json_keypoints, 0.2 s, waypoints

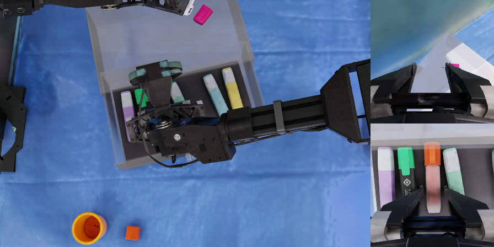R 36 68 27, 44 10 -89, 24 -97 1, 33. L 255 44 188, 58 -40 -71, -58 -82 -1, 47. Camera -166 1 782, 23 3 -97, 1 -100 -3
{"right": {"points": [-17.2, 55.9, 134.2, 29.6, 93.6, 27.0, 42.3, 42.2, 27.5]}, "left": {"points": [184.8, 91.9, 273.2, 235.5, 16.5, 188.0, 274.3, 71.3, 189.0]}}

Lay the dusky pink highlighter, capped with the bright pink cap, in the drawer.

{"right": {"points": [-17.6, 59.3, 145.7, 29.2, 97.2, 38.6, 41.8, 46.2, 39.0]}, "left": {"points": [184.9, 91.9, 273.0, 235.2, 16.0, 187.7, 274.6, 71.8, 188.7]}}
